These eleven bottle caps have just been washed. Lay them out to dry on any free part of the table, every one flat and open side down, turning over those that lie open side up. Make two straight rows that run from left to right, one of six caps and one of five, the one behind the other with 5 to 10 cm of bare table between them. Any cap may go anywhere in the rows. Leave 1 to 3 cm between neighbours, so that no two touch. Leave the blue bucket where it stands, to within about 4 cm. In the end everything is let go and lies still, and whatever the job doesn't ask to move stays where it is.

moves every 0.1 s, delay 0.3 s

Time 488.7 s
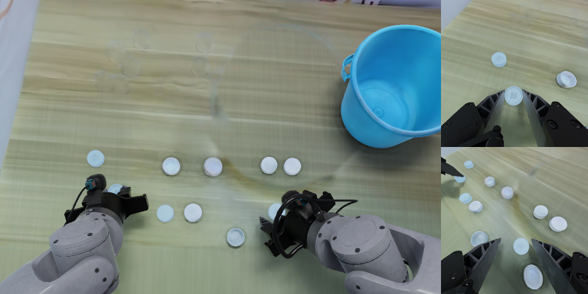C574 R524706281456580540576509564054e617625223 L451712290497585553598491520031e400639202

R496491502503498507500 L518487499498500489490
R491484504505498512500 L528483498496500483490
R491482504506497514500 L532478500497501480490
R492482503505497513500 L531478500498501480490
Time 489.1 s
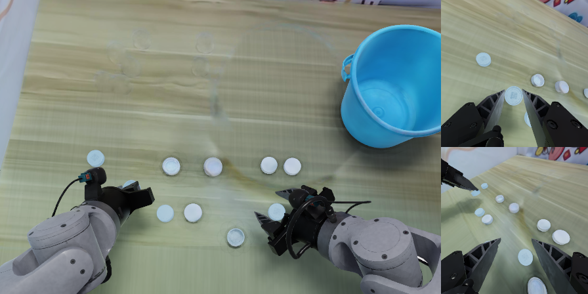C574 R521701282444571543572515567054e619621221 L460706290513585550595474519031e398636201

R493482503505497513500 L530478499497500481490
R493480502506497514500 L530478499496500481490e507507495
R494481501506497513500 L530476500497500480490
R494481501506497513500 L529475501497500480490
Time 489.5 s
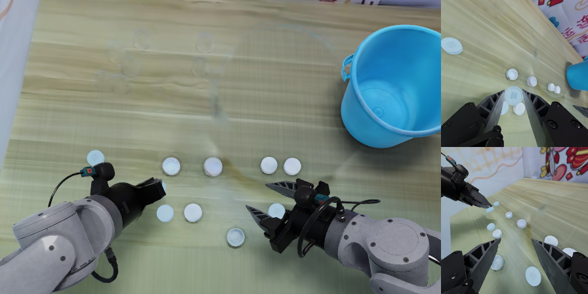C574 R516692284430554546565524572054e620618221 L473698289537581546584450521031e398636200

R495481500506497514500 L525477499497500481490
R495483499505497514500 L523476501497500481490
R495485499505497514500 L521479499496500480490
R495485500506497514500e495515495 L519480500497500480490
